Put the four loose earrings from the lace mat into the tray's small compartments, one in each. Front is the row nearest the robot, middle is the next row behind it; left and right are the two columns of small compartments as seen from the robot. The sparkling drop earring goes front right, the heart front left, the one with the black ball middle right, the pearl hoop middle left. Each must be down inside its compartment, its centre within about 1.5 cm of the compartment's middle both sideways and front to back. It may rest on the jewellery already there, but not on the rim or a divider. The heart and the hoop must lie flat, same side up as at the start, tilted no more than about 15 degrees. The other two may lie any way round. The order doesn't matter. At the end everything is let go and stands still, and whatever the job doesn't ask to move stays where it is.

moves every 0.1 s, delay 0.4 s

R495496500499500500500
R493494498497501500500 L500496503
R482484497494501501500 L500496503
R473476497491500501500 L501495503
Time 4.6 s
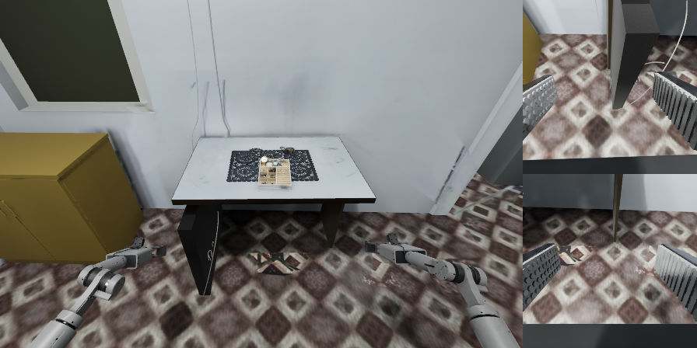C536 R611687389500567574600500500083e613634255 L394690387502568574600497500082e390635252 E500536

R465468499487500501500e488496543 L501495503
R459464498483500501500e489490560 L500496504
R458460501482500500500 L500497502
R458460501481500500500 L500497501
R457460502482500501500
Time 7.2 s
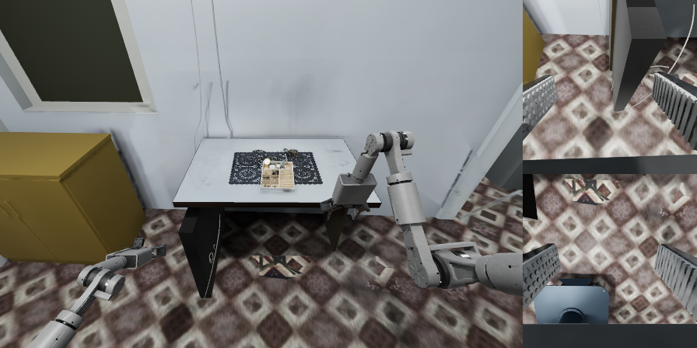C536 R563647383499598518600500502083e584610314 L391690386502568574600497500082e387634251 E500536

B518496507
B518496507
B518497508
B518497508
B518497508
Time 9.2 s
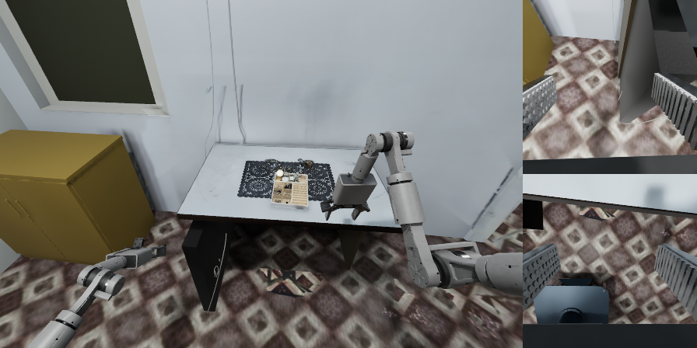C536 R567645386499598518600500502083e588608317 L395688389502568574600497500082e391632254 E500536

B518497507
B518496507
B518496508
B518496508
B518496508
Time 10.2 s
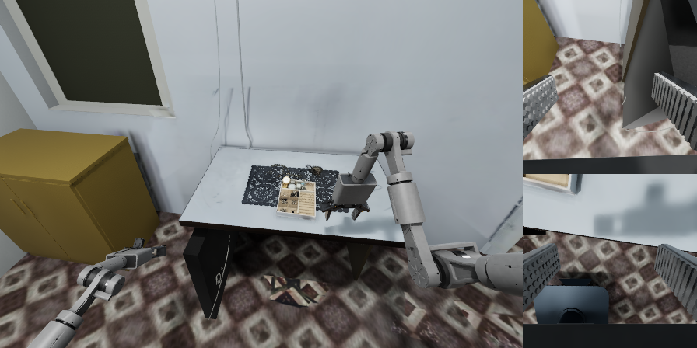C536 R564647385499598518600500502083e585609316 L392689388502568574600497500082e388634253 E500536

B518497508
B518496508
B518496508
B517496507
B517496507
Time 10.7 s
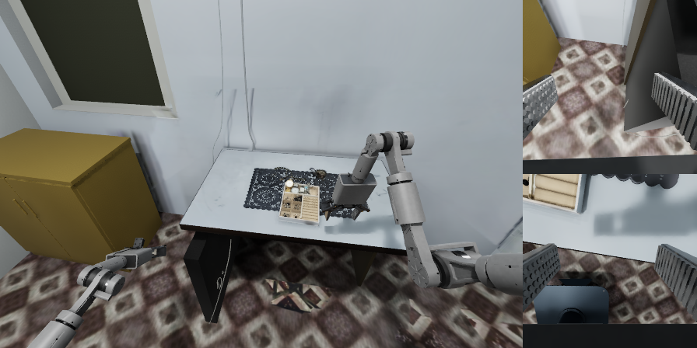C536 R568646385500598518600500500083e588609316 L396689391503568574600497498082e390633256 E500536

B517497508
B518497508
B518497508
B518496508
B518496507
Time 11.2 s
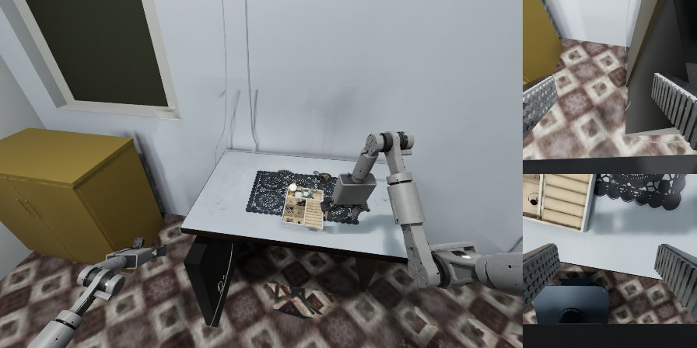C536 R567649382499598518600500501083e587611313 L395691386503568574600497499082e390636251 E500536

B518497507
B518497508
B518497508
B518497508
B518497508
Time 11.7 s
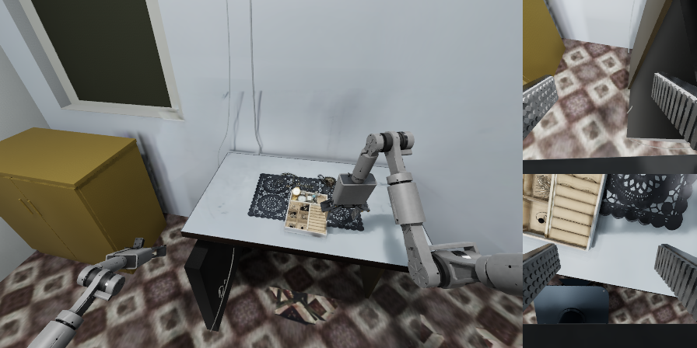C537 R563648383499598518600500501083e584611314 L392691386503568574600497499082e387635252 E500536

B518497507
B518497507
B518497507
B518497508
B518497508
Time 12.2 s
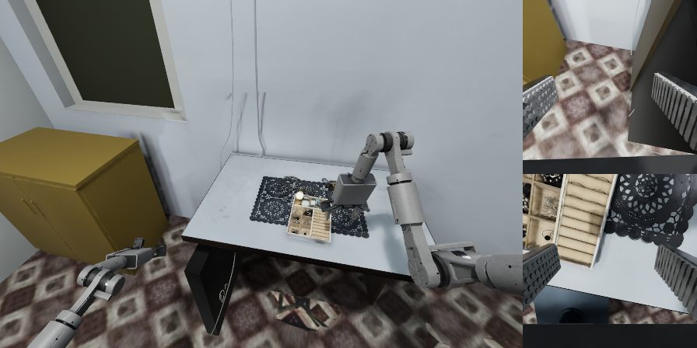C536 R562644384499598518600500502083e584607315 L391687388502568574600497499082e386631253 E500536

B518497508
B518497508
B518497507
B518497507
B518498508
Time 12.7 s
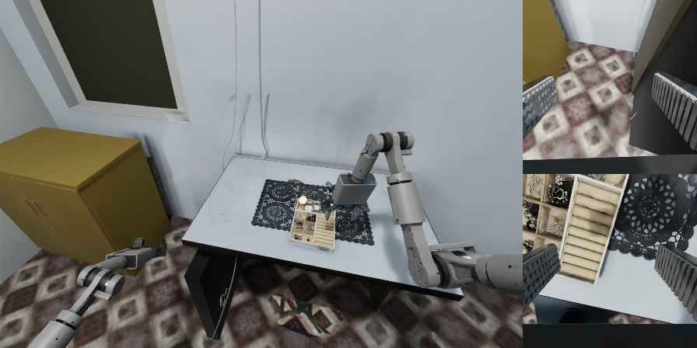C536 R566644384499598518600500501083e587607315 L395687388503568574600497499082e390631253 E500536

B518498508
B518498508
B518497508
B518497507
B518497507
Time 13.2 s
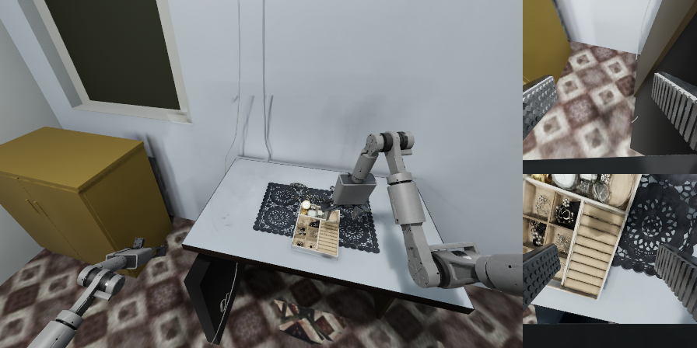C536 R567647385499598518600500502083e589609316 L395689387502568574600497500082e392634252 E500536

B518497507
B518497508
B518497508
B518497508
B518497508
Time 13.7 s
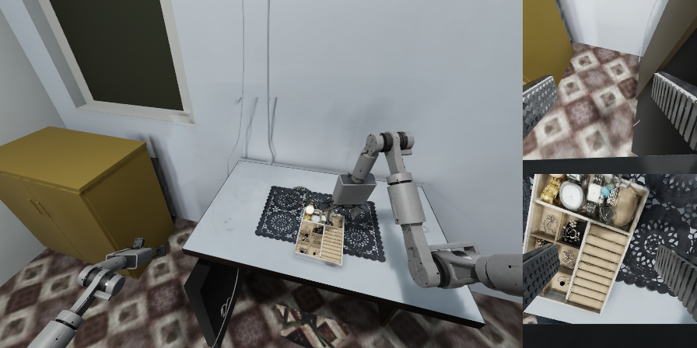C536 R565649388499598518600500501083e586611319 L393691392503568574600497499082e388636257 E500536

B518497507
B518498507
B518498508
B518498508
B518497508
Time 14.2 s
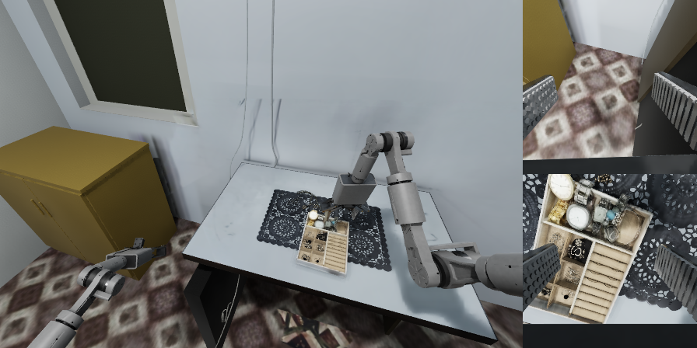C536 R568647386499598518600500502083e590610317 L396690389502568574600497500082e393634254 E500536

B518497508
B518497507
B518497507
B518497508
B518497508
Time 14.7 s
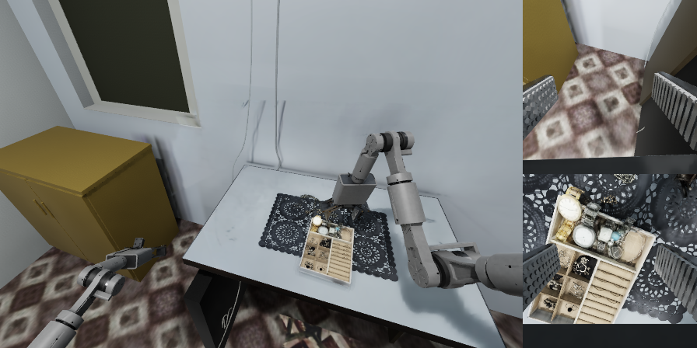C535 R566645387499598518600500502083e587607318 L394687390502568574600497500082e390632255 E500536

B518497508
B518497507
B518497507
B518497508
B518497508
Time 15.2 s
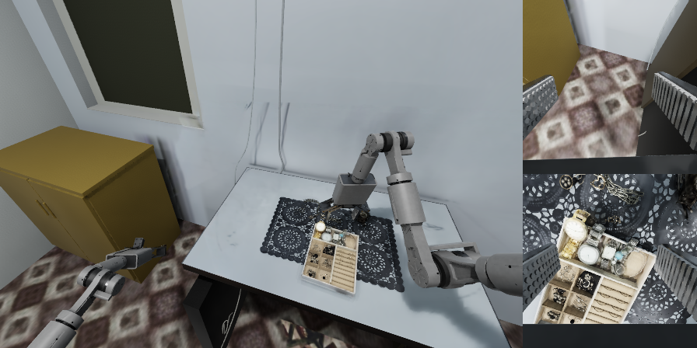C536 R569648380499598518600500502083e590610311 L397690383502568574600497499082e393635249 E500536

B518497508
B518498508
B518498507
B518498507
B518497508
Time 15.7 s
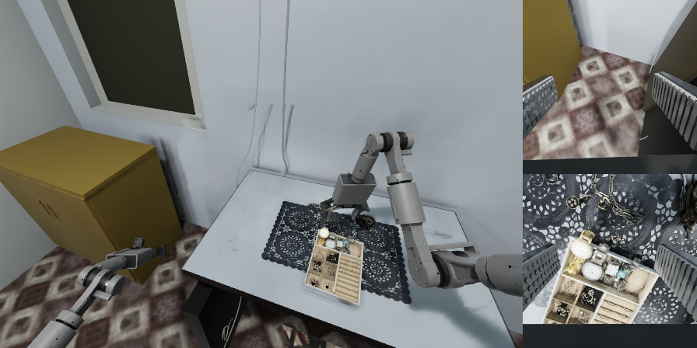C536 R569648382500598518600500500083e590611313 L397691387503568574600497498082e392635253 E500536

B518497508
B518497508
B518497507
B518497507
B514498505
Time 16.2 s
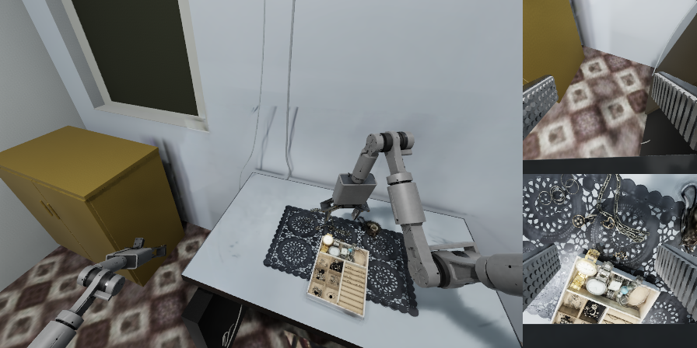C536 R568645381499598518600500501083e588607312 L396687386503568574600497499082e391631251 E500536

B509499503
hold
hold
hold
hold
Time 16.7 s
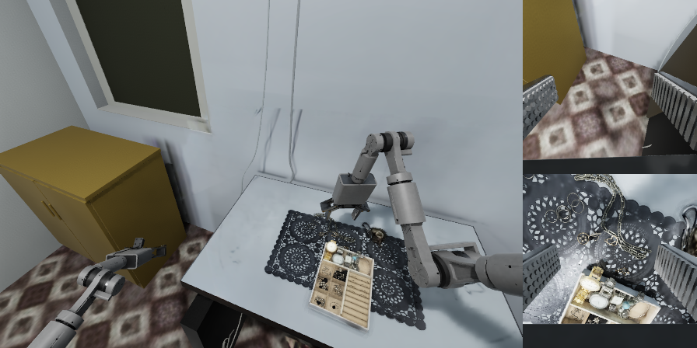C536 R566646385499598518600500503083e588609316 L394689386502568574600497500082e392633251 E500536

R496502500499488499460
R491505501498477498460
R492506501497469496460
R492506501497462496475
R493505502497462496495
R494505502497462496500
R493504502497461496500
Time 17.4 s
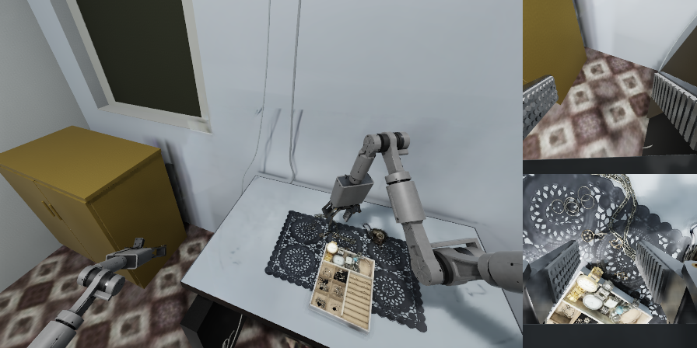C536 R564648384497599515596498527043e591607317 L394689386502568574600497500082e392633251 E500536

R494504501497462496500
R494505501497462497500
R494507502497462496500
R494510502498463496500
R493512501498465497500
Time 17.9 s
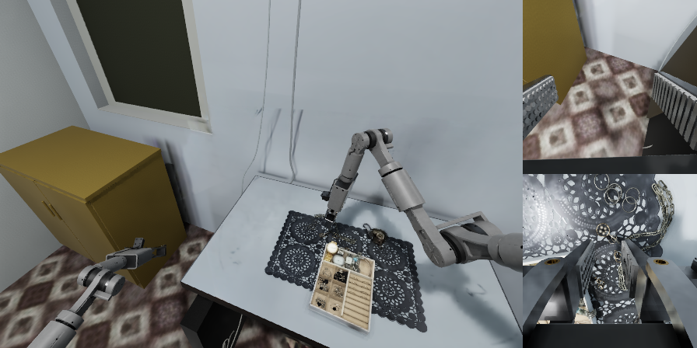C536 R558651385496600506543496590026e597599325 L394689386502568574600497500082e392633251 E500536

R497518500498481498500
R499523500499497499500
R500520500
R500515499
R500508499
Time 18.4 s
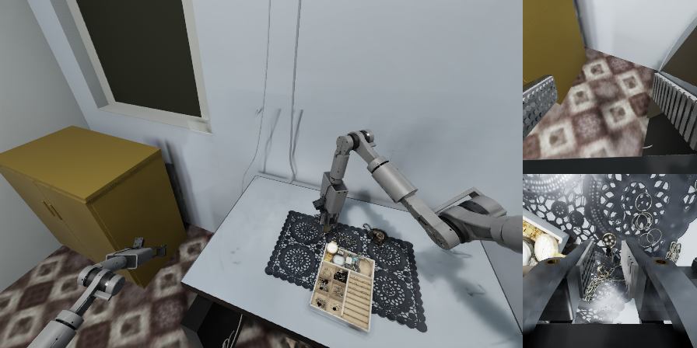C536 R555657386500600501483499598026e598593329 L394689386502568574600497500082e392633251 E500536

R500502499
hold
hold
R500505500500499501505
R500510500501499501505
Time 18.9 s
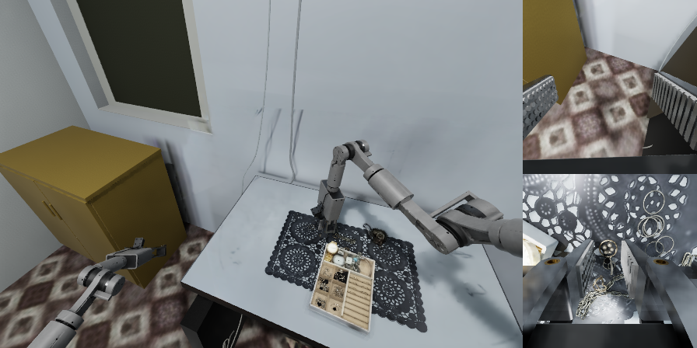C536 R555664386500600500483500599026e598595328 L395689386502568574600497500082e392633251 E500536

R501511499
R501510499
R500506500
hold
hold
hold
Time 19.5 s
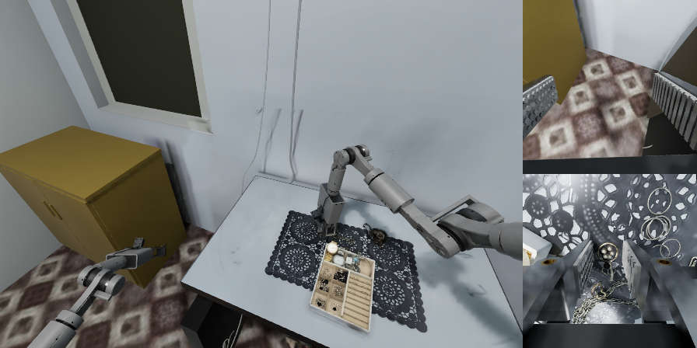C536 R555668386499600501482498598028e598597327 L395689386502568574600497500082e392633251 E500536

R500500499499499500495
R500500500500499500495
R501500500500500500495
R500500500500500500495
R500500500500500500495
R500500500500500500495
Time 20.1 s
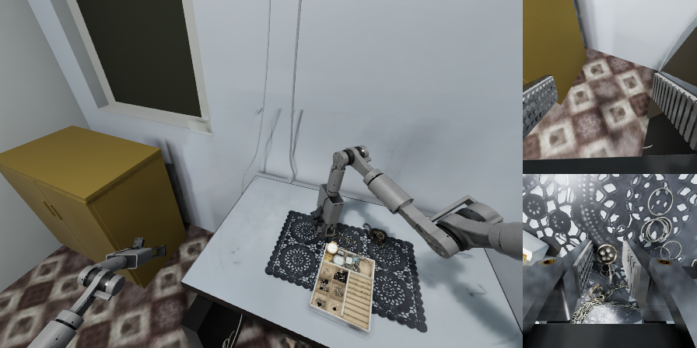C536 R555669386499600501481499598027e598597327 L395689386502568574600497500082e392633251 E500536

R500500500500500500495
R500500500500500500495
R501500500500500500495
R501500500499500500495
R500500500499500500495
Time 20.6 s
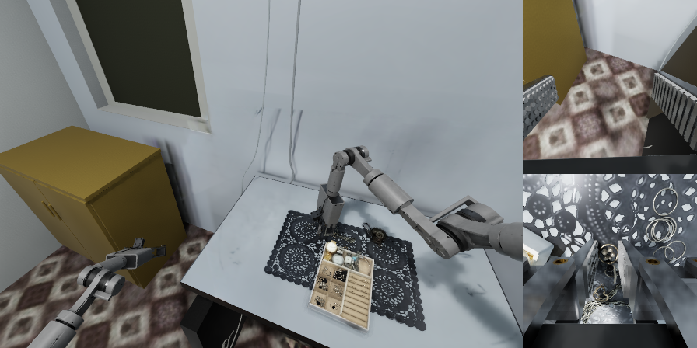C536 R555669386499600501482499598018e598597327 L395689386502568574600497500082e392633251 E500536

R500500500500500500509
hold
hold
hold
hold
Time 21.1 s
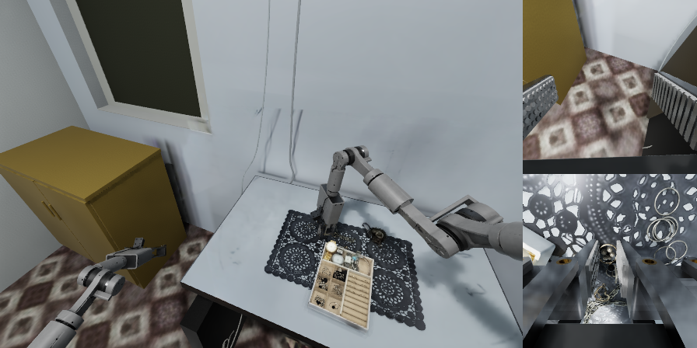C536 R555669386499600501482499598016e598597327 L395689386502568574600497500082e392633251 E500536

R500494501
R501489502
R500477502
R500465502
R496466488501506500500
R493471473501511500500
R491483461500514500500
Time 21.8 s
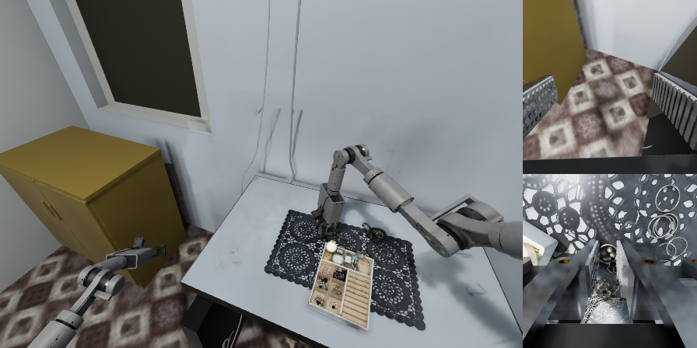C536 R556665385500600500481500598016e598596327 L395689386502568574600497500082e392633251 E500536

R489493454500517500500
R488496451500518501500
R488496451500519501500
R488496452500518501500
R487496452500517501500
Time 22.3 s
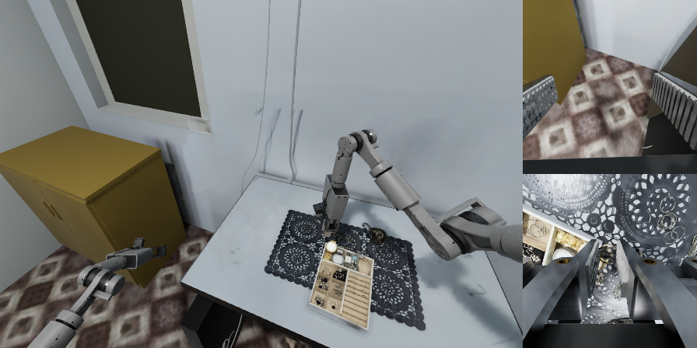C536 R553652372500600501501499600016e598599325 L395689386502568574600497500082e392633251 E500536

R489500456500513500500
R489504460500509500500
R493513477500505501500e505510486
R497522492e514507492
R503519498
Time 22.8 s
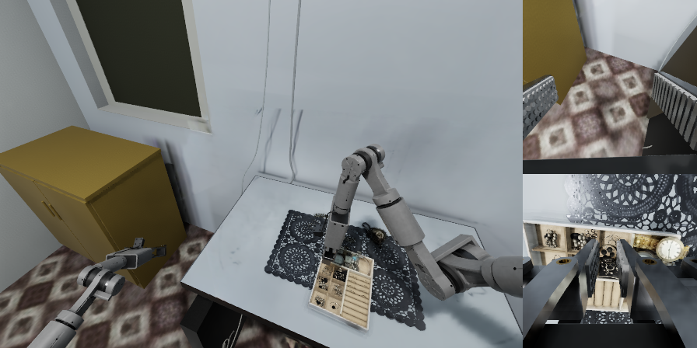C536 R547649344500600501537499593016e593612311 L395689386502568574600497500082e392633251 E500536

R501514498
R500507499
Re504498502
Re503498503
hold
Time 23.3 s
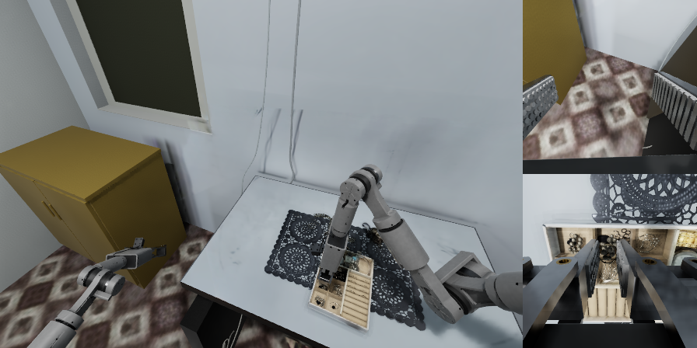C536 R545658338499600501541499591016e594617305 L394689386502568574600497500082e392633251 E500536

hold
hold
R501504503
R502508505500500499500
R502509503
